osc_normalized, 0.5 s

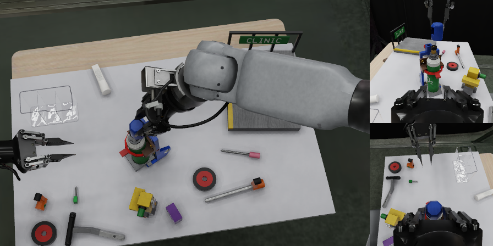R 489 78 248, 3 50 -87, 100 -6 1, 33. L 484 239 179, 8 -86 -50, -100 -9 0, 26. Camera 107 29 1270, 35 -5 -94, -14 -99 0

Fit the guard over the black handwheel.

[0.026, 0.089, -0.015, 0.000, 0.000, 0.000, 1.00, 0.000, 0.000, 0.000, 0.000, 0.000, 0.000, 0.41]
